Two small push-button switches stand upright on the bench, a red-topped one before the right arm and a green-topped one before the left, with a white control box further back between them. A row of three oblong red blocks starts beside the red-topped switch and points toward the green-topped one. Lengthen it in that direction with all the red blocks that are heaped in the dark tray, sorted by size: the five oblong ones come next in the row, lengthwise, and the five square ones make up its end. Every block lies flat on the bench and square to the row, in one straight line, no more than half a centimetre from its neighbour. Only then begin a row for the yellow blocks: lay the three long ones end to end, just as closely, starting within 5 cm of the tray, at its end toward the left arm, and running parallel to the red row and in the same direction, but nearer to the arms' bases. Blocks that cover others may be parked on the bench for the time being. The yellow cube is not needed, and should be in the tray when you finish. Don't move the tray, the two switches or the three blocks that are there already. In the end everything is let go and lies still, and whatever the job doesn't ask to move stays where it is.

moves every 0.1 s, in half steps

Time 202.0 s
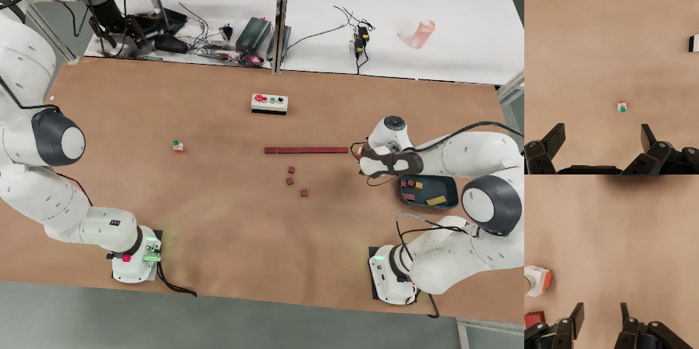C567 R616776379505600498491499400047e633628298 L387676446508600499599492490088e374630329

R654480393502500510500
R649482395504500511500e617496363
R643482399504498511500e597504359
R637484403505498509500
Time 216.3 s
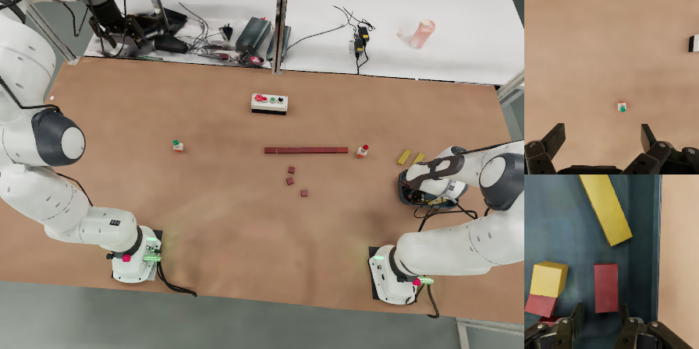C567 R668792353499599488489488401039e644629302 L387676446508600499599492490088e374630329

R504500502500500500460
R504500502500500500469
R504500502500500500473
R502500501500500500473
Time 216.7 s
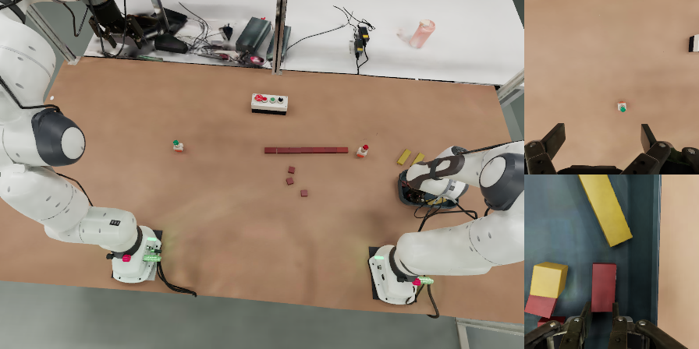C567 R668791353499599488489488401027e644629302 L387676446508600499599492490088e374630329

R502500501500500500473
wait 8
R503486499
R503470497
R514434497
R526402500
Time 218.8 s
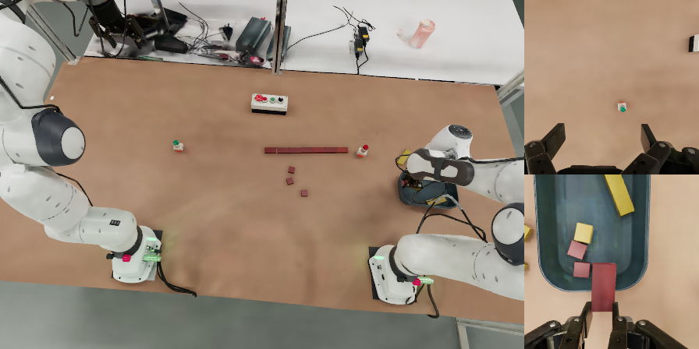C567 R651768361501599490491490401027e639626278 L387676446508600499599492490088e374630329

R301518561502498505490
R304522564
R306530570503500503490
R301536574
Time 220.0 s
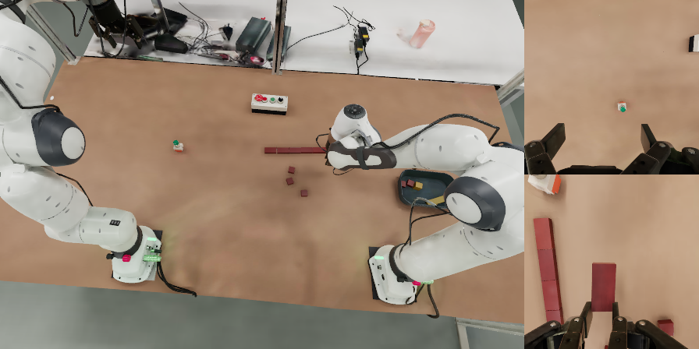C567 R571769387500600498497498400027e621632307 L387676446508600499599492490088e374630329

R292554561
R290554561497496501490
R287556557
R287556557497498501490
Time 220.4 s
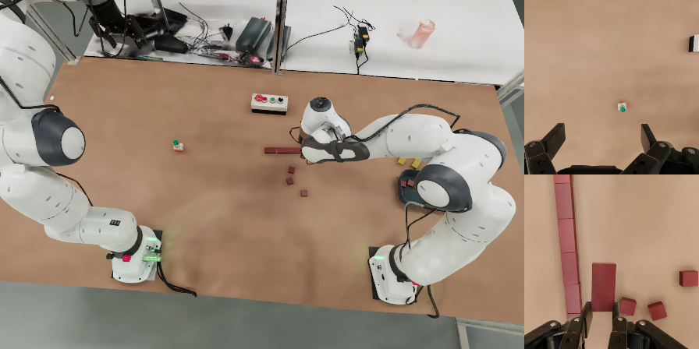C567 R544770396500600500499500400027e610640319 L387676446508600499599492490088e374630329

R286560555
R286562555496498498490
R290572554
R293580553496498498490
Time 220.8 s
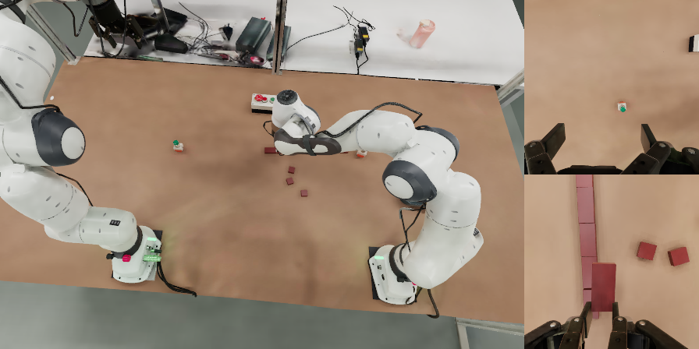C567 R517771404500600501501501400027e597654329 L387676446508600499599492490088e374630329

R320592546
R346602537
R384610526
R409612519
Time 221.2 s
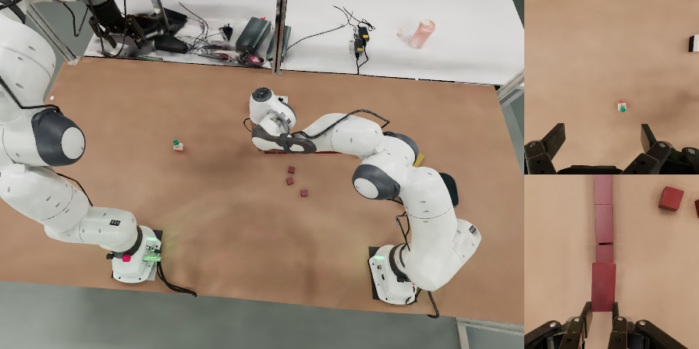C567 R499778411500600501501501400027e586672335 L387676446508600499599492490088e374630329

R436600507
R453586497
R468566484
R478550475
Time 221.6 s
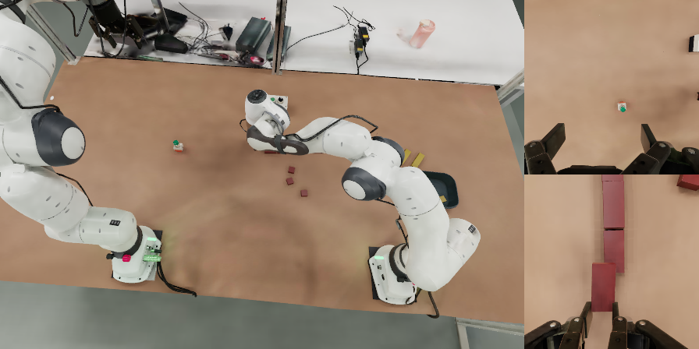C567 R496784414500600501501501400027e583681337 L387676446508600499599492490088e374630329

R481544470
R481542470
R481542470
R481542470
R481542470
R481542470
R482540472
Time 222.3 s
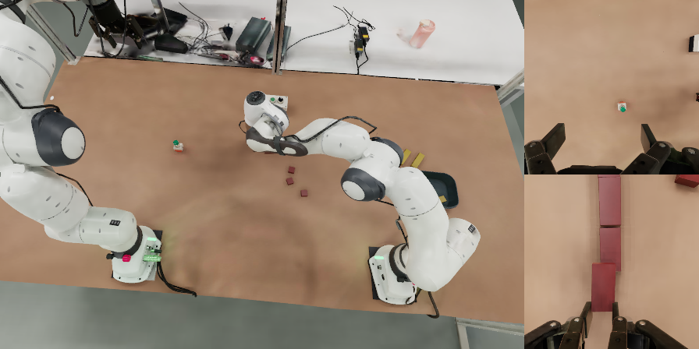C567 R494786412500600500501500400027e582682337 L387676446508600499599492490088e374630329

R487534481
R492522494
R495508507
R496504509
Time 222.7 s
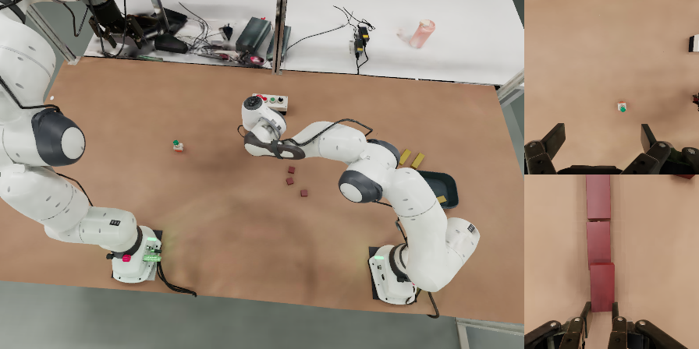C567 R493789410501600500501500400027e581683336 L387676446508600499599492490088e374630329

R497504507
R497504503
R497504501
hold
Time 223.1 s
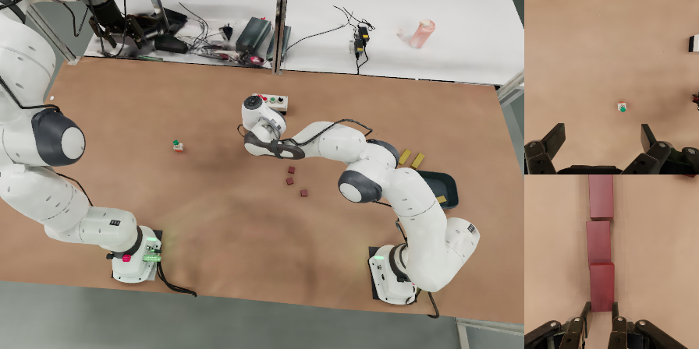C567 R493789411501600500501500400027e581684336 L387676446508600499599492490088e374630329

hold
hold
R498506504500498504490
R499510506499498508490
R503512508500496511490
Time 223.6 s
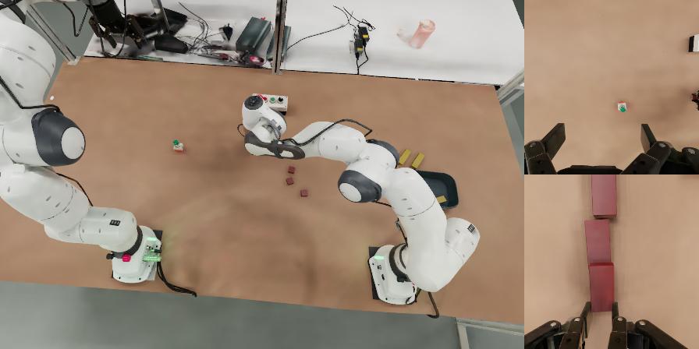C567 R493790412499600501501501400027e581684337 L387676446508600499599492490088e374630329

R507512505498496514490
R508508497497494512490
R509504489494494508490
R513498481494496504490
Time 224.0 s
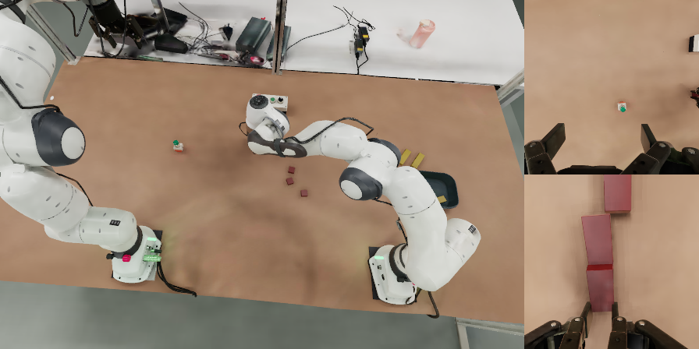C567 R492792415494600502501502400027e582685338 L387676446508600499599492490088e374630329

R515496476495496502490
R514496473495496502490
R514496473495496502490
R516496474495496502490
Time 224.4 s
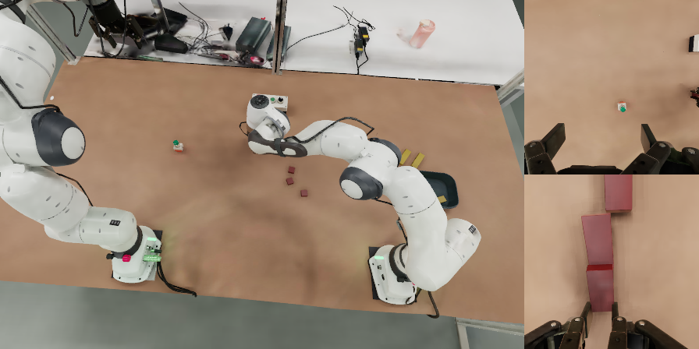C567 R492792415493600502501502400027e582685339 L387676446508600499599492490088e374630329

R517496472496494500490
R517496472496494500490
R517496472496494500490
R517496472496496500490
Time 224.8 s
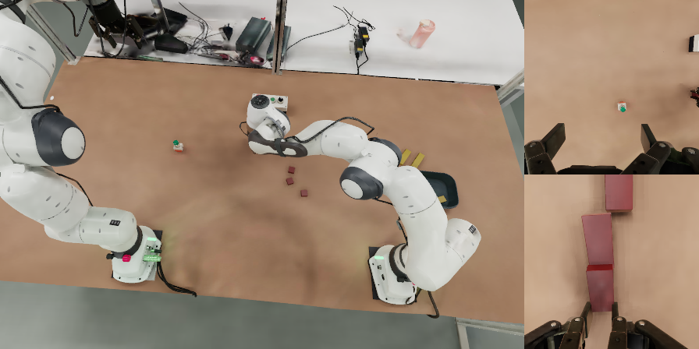C567 R492792415493600502501502400027e583685339 L387676446508600499599492490088e374630329

R517496472494496499490
R515490472494496499490
R515484472494496499490
R510476472494496499490
R508466471494496499490
R505460469494496499490
R503454469494496499490
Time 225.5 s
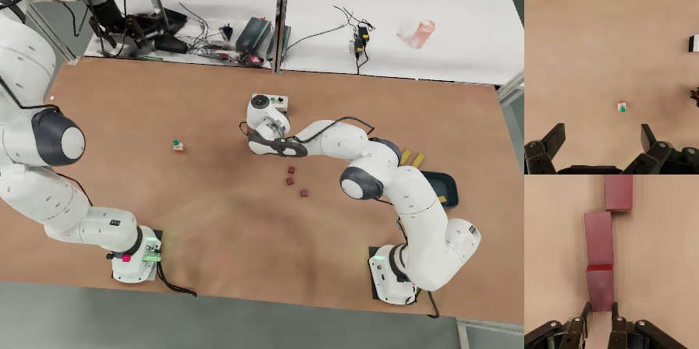C567 R492791415492600502501502400027e583684339 L387676446508600499599492490088e374630329

R502454470494496499490
R504456471495496498490
R508460471495496498490
R510464472495496498490
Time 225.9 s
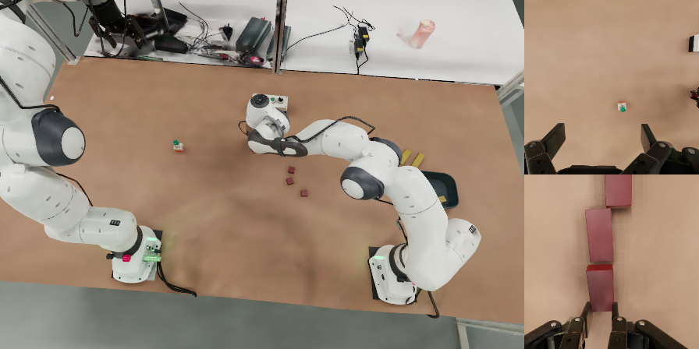C567 R491790415492600502501503400027e583684338 L387676446508600499599492490088e374630329

R511466470495496498490
R511468470493496497490
R511468470493496497490
R512470473495496498490
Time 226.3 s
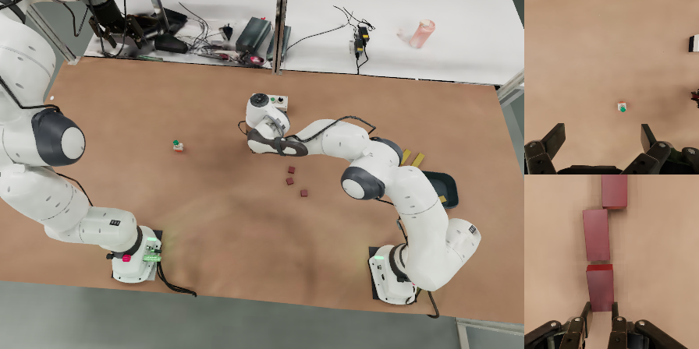C567 R491788414492600501502501400027e583683338 L387676446508600499599492490088e374630329

R511476479
R511486485
R510498491
R505504498
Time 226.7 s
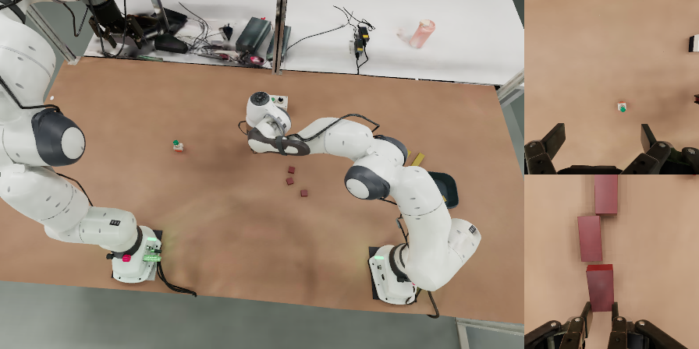C567 R492785411493600500503500400027e584678337 L387676446508600499599492490088e374630329

R501508503
R498506505
R493504506
R491502505
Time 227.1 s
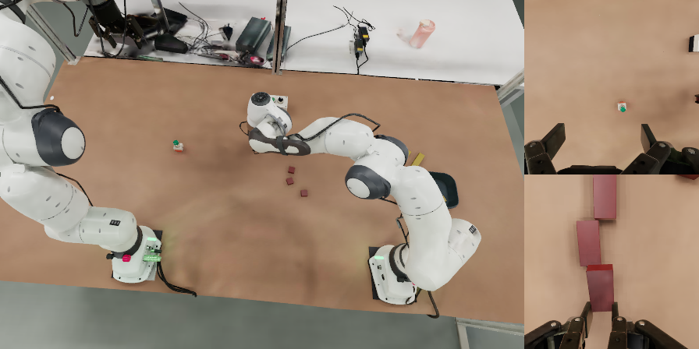C567 R493785411493600499503499400027e584678337 L387676446508600499599492490088e374630329

R491502505
R491502505
R493502506
R492502508
R492502508
R495502507
R495502507
R496504505
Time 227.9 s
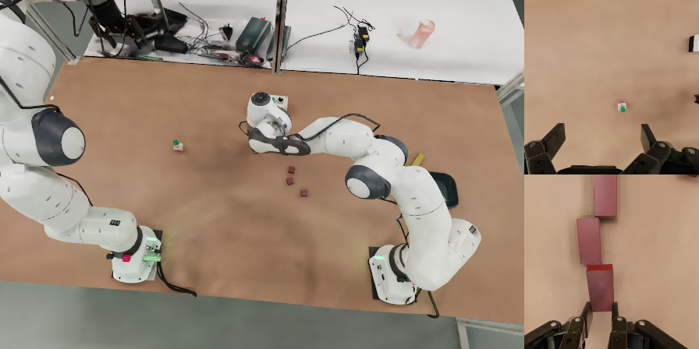C567 R493785411493600499503500400027e584678337 L387676446508600499599492490088e374630329

R496504505
R497504503
R497504503
hold
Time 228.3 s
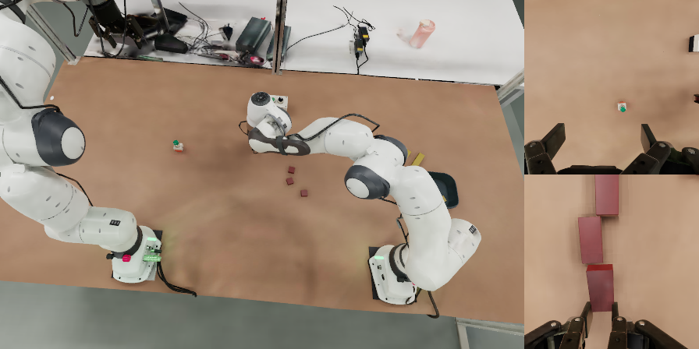C567 R492785412492600500503500400027e584679337 L387676446508600499599492490088e374630329

hold
hold
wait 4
R506498487
R510496476499500502490
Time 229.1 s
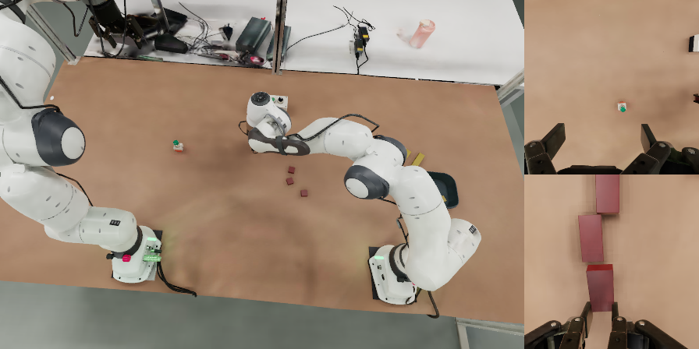C567 R492786412492600500503500400027e584679337 L387676446508600499599492490088e374630329

R521490446499500513490
R534486419499500522490
R553482399500500526490
R572476385497500527490
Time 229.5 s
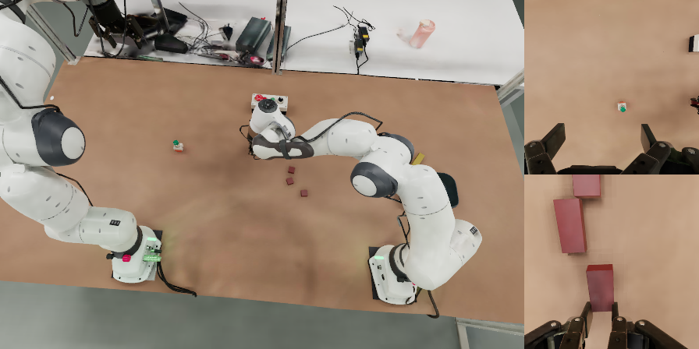C567 R489787405479598500502500400027e588672337 L387676446508600499599492490088e374630329

R583478386498500523490
R583484390497500521490
R575496404500500515490
R562508418500500509490
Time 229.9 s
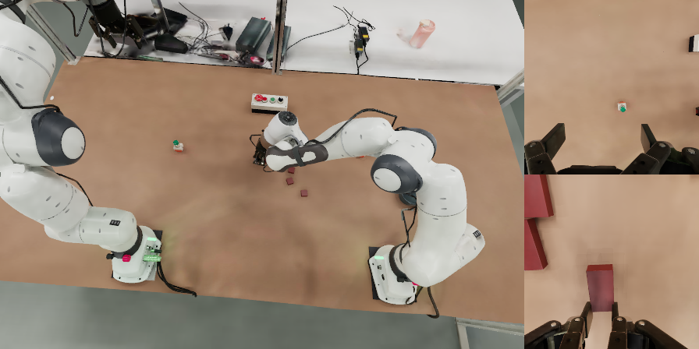C567 R495786393467594499502499400027e596662335 L387676446508600499599492490088e374630329

R551518439
R540524454
R531518470
R525512478
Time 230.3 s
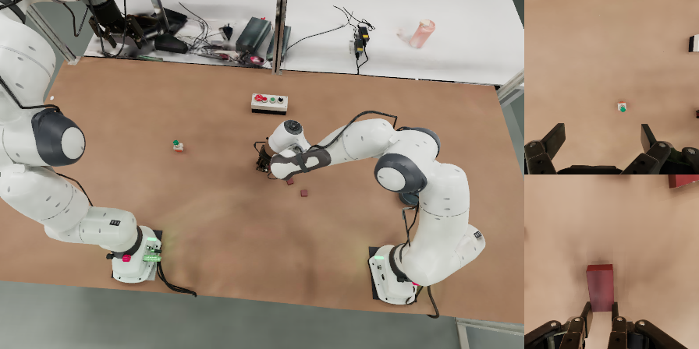C567 R498791388466594499502499400027e597660335 L387676446508600499599492490088e374630329

R525504483
R526498481
R525498483
R524496484
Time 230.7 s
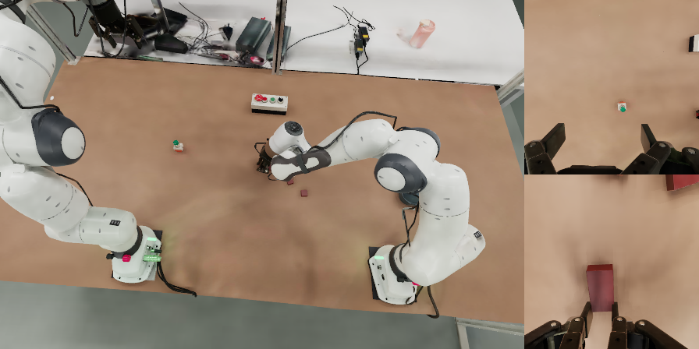C567 R498791388466594499502499400027e597660335 L387676446508600499599492490088e374630329

R524494484
R523494486
R523494486
R523494486
R524494484
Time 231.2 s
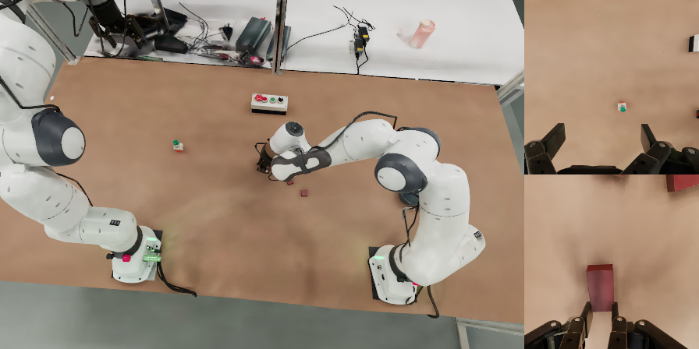C567 R499791388466594499502500400027e597660335 L387676446508600499599492490088e374630329

R522494485
R516494488
R508494492
R500496496
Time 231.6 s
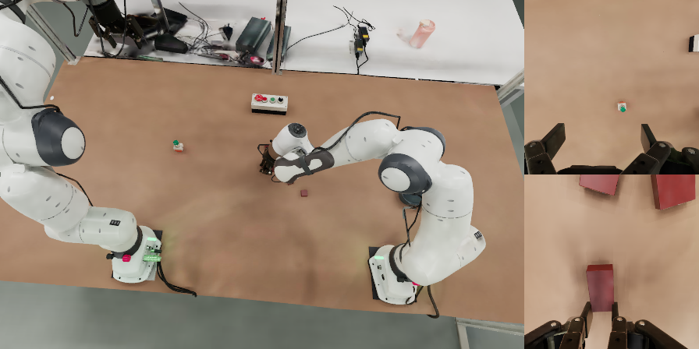C567 R502791386467594499502500400027e598658334 L387676446508600499599492490088e374630329

R496498500
R495502502
R497502503
R497502503
R497502503
R497502503
R497502503
R497502503
R497502503
R497502503
R497502503
R497502503
R497502503
R497502503
R497502503499500502520
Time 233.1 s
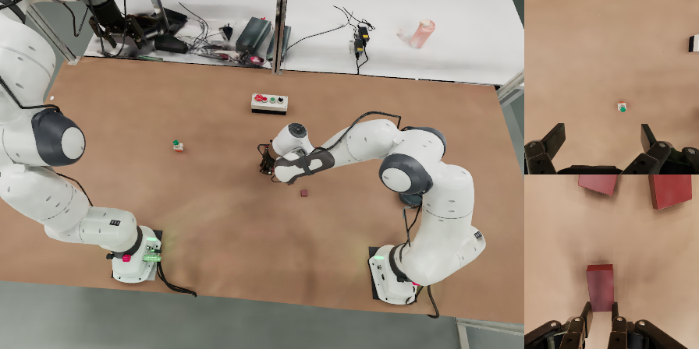C567 R502790385467594499502500400027e599657334 L387676446508600499599492490088e374630329

R497504503499500502520
R497504503500500500520
R496504500500500500514
R496504500
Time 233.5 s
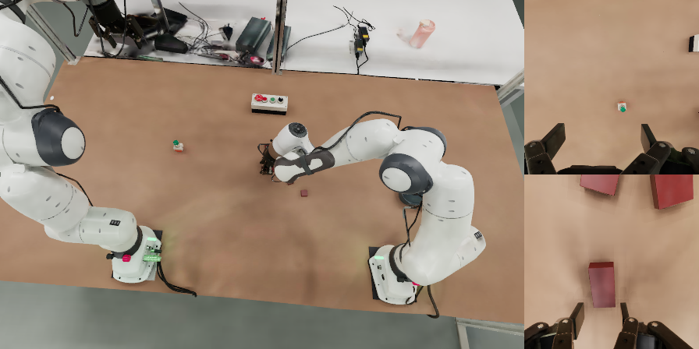C567 R502790386466594499502500400046e599657334 L387676446508600499599492490088e374630329

R496504498
R496504498
R496504498
hold
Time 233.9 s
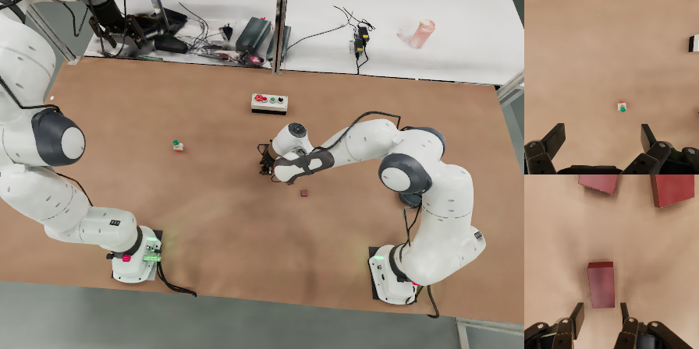C567 R502791386466594499502500400046e599658334 L387676446508600499599492490088e374630329

hold
hold
hold
R505484498
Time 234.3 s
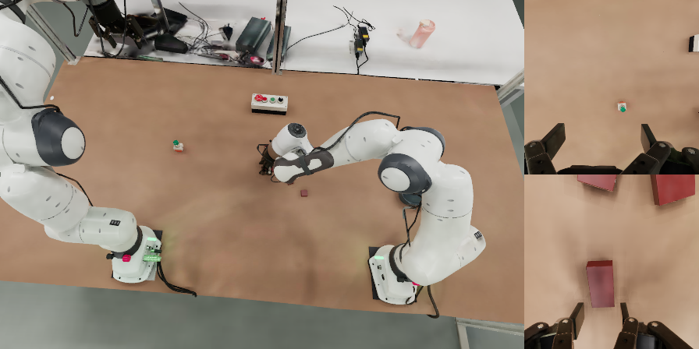C567 R501791386466594499502500400046e598658334 L387676446508600499599492490088e374630329

R510468498
R511448500
R514428502500500496500
R523424517500500489500
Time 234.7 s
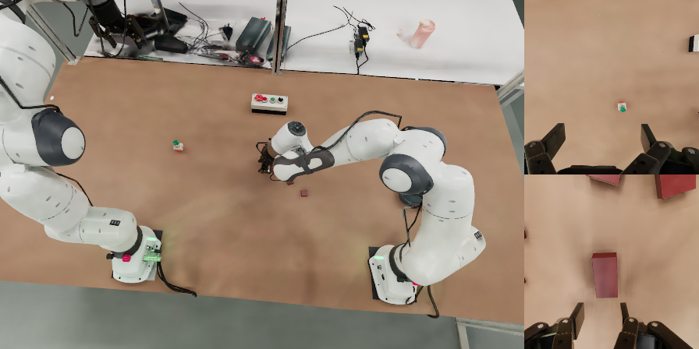C567 R500787387466594500502501400046e599657333 L387676446508600499599492490088e374630329

R532428532499500482500
R542446558499500473500
R547468582500500465500
R553490604501498457500
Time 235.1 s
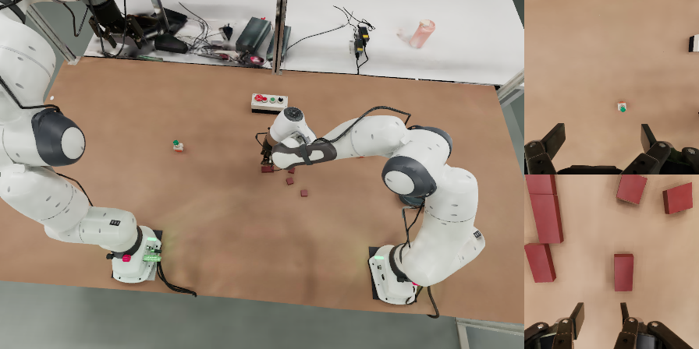C567 R504779394476597498504499400046e599655332 L387676446508600499599492490088e374630329

R553508619504498451500
R543528615504498456500
R535544609503500462500
R522558590502502475500
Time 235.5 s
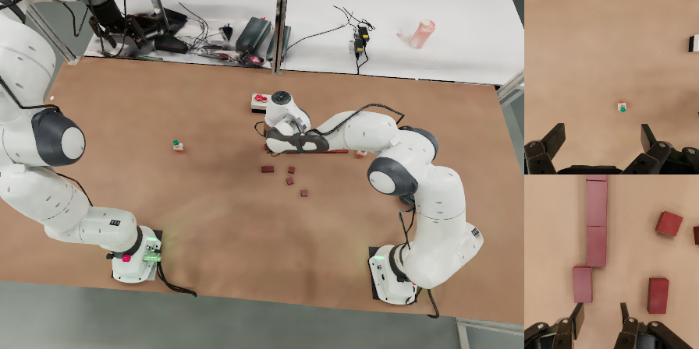C567 R510781409494600498507498400046e594663335 L387676446508600499599492490088e374630329

R515562574504502482500
R512550551505502489500
R512534533505502489500
R516512518504502491500
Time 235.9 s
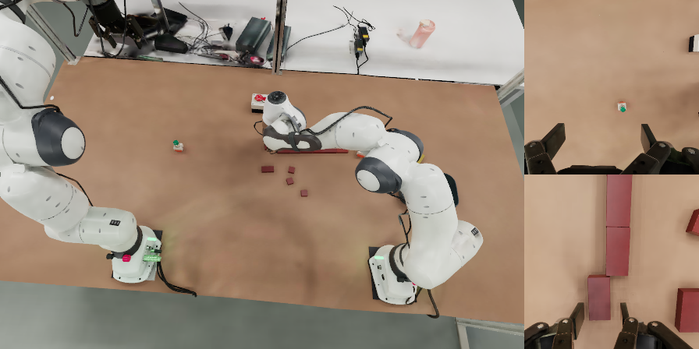C567 R510790414496600498506498400046e591672339 L387676446508600499599492490088e374630329

R519494511504500491500
R520488509504500491500
R522488510504500491500
R523488508504500491500
R523490508504500491500
R523490508504500491500
R523490508504500491500
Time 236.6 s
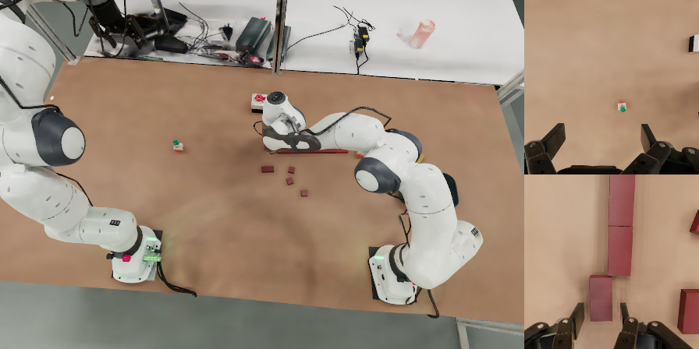C567 R510790415497600498507499400046e590672339 L387676446508600499599492490088e374630329

R521488507503502493500
R516488503502504495500
R509490500
R506492496
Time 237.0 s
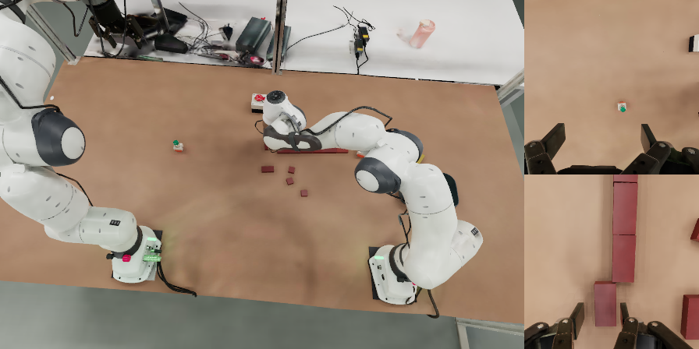C567 R512789416500600500506500400046e590672339 L387676446508600499599492490088e374630329

R502496495
R502500495
R504502495
R504504495
R503502497
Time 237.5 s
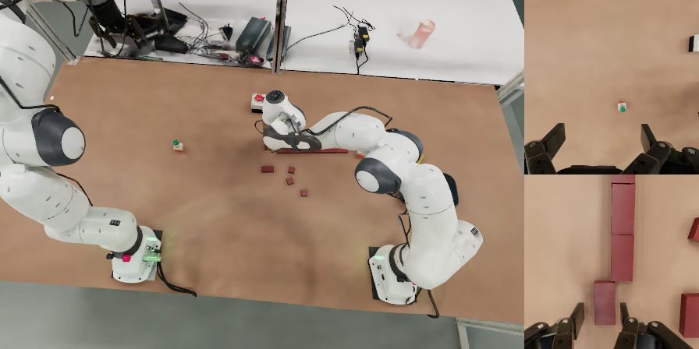C567 R512788416500600500505500400046e590672339 L387676446508600499599492490088e374630329

R503502497
hold
hold
hold
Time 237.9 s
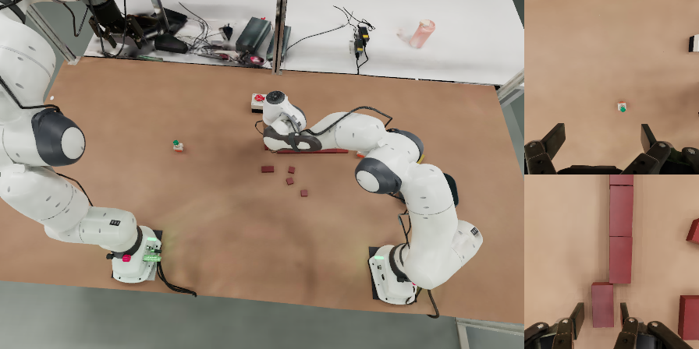C567 R513789415500600499505499400046e590671339 L387676446508600499599492490088e374630329

hold
hold
hold
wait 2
R496508505
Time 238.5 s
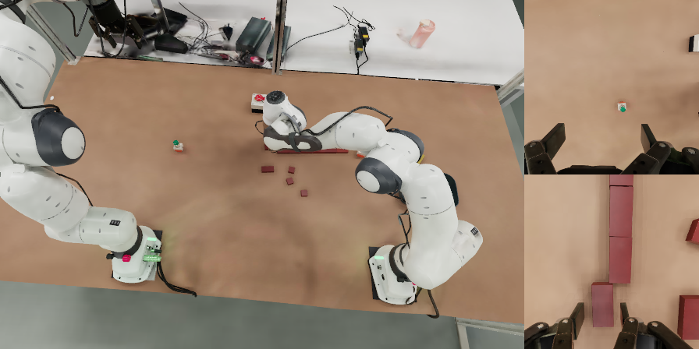C567 R513788415500600500505500400046e590671338 L387676446508600499599492490088e374630329

R492514508
R492524508
R490534507
R490538507
R490538509
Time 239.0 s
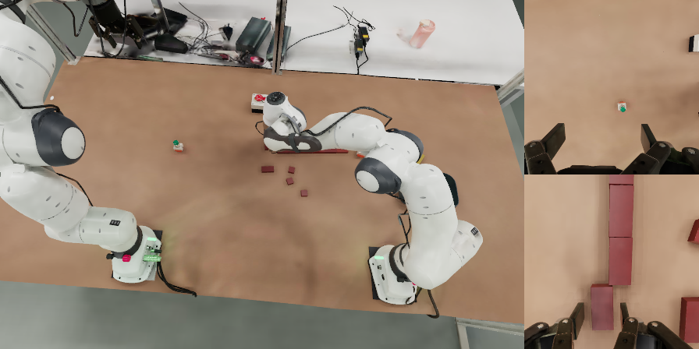C567 R513790415500600499505499400046e590672339 L387676446508600499599492490088e374630329

R491530505
R495520502
R494514504
R494512504
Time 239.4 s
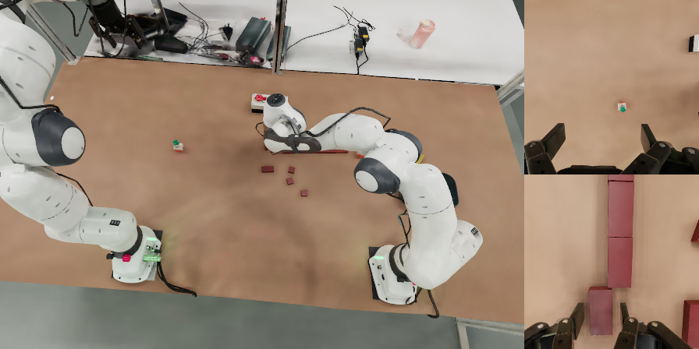C567 R513792415500600499505499400046e590672339 L387676446508600499599492490088e374630329

R494510504
R494510504
R494510504
R494510504
R494510504
R494508504
R494506504
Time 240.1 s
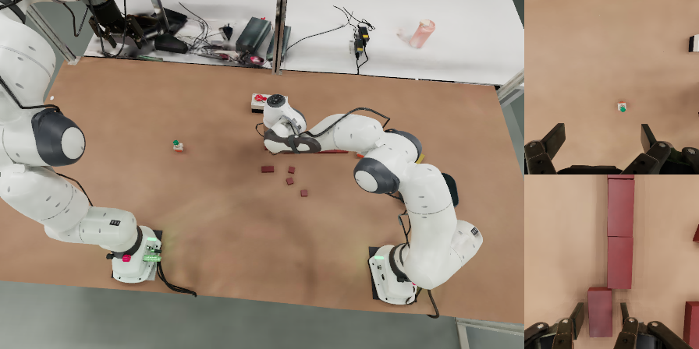C567 R513793415500600499505499400046e590673339 L387676446508600499599492490088e374630329

R496502505
R495500507
R495498507
R496498505
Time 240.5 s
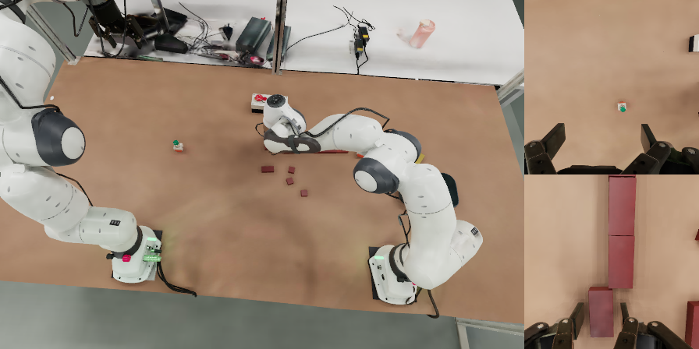C567 R513793416500600500505500400046e590673339 L387676446508600499599492490088e374630329

R497498503
hold
hold
hold
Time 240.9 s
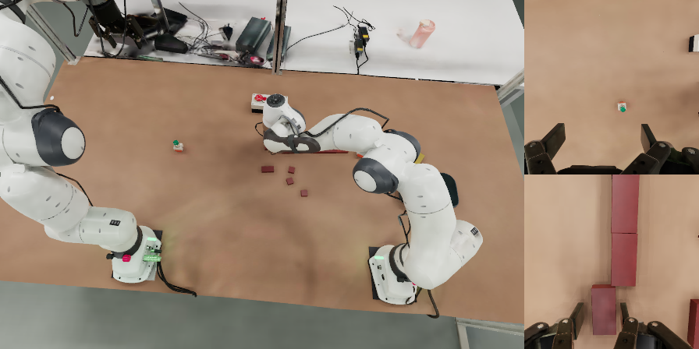C567 R512793416499600500505500400046e590674339 L387676446508600499599492490088e374630329

R502500496
R503500497
R503500497
R503498497
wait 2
